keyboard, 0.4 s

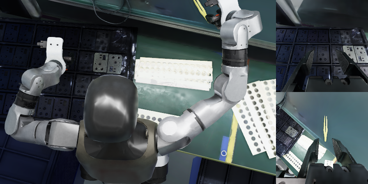R 219 868 497, -30 76 58, 89 0 46, 33. L -254 1052 458, 5 70 71, 100 0 -8, 57. Camera 1151, 0 96 29, 100 0 0

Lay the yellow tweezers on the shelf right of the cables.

R> a1 r2
